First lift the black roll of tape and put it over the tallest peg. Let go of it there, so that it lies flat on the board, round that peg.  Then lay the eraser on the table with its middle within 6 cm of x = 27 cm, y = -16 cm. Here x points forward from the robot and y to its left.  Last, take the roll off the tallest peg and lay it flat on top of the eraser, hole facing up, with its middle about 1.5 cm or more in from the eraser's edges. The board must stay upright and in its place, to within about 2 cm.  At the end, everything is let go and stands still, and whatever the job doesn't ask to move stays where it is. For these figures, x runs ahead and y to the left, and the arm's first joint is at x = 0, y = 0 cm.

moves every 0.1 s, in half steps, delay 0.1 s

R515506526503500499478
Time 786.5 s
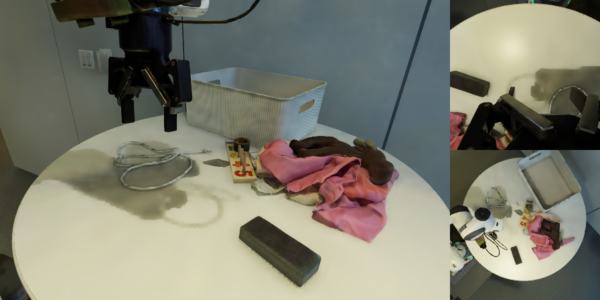C526 R475546353498598482414507550088e412472265

R533510552505500498478
R556520592512500496481
R574524621515500495491
R586528640519502495500
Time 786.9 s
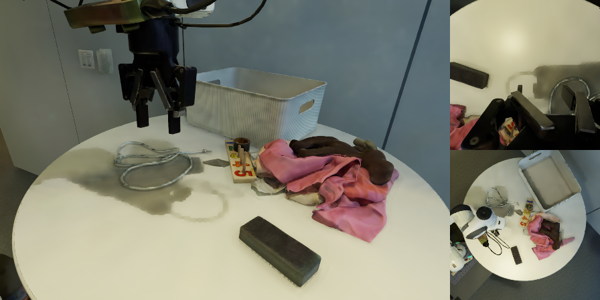C526 R479548360501599487414507550066e414470269

R593530650521502496500
R593530654523502496500
R592528656525502497500
R592530656525502497500
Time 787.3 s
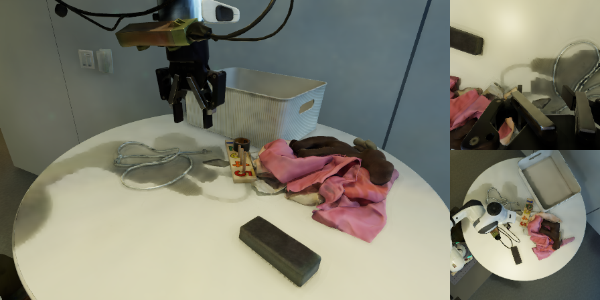C526 R492552380506600498414506551066e423465282

R592532656525502497500
R590542651522500498500
R588548646518500499500
R576558626512498498500
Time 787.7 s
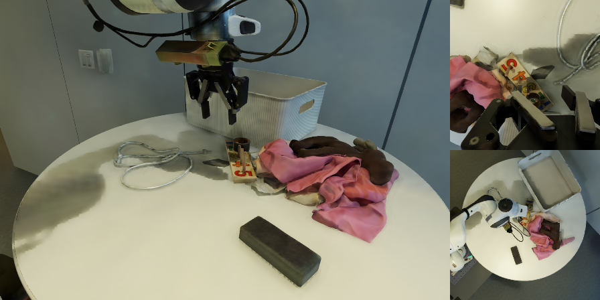C526 R504558401509599511415502553066e432463297

R567562611506498500500
R551560583
R537554563
R525532540
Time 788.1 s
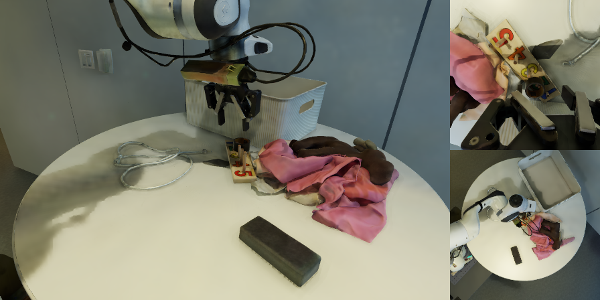C526 R512568414510599513415501553066e440465312

R515512526
R510498517
R507490514
R505492509
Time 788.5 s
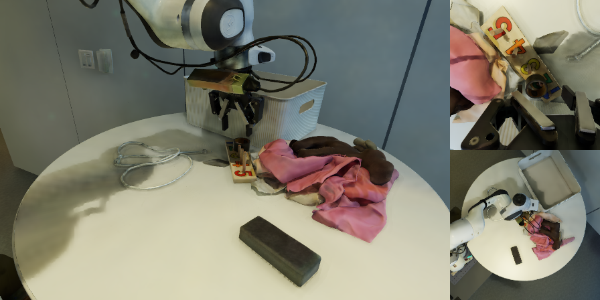C526 R514571417509599513415501552066e443467317

R502498505
hold
R499504502
hold
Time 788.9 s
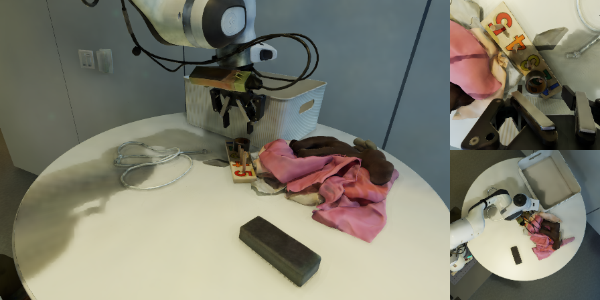C526 R515570418509599515415500552066e443467317

hold
hold
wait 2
R510516508
R518530514
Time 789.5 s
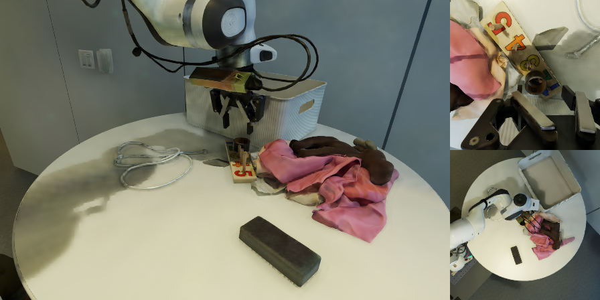C526 R515571419509599515415500552066e443467318

R519536516
R517540516
R513538512
R508532507
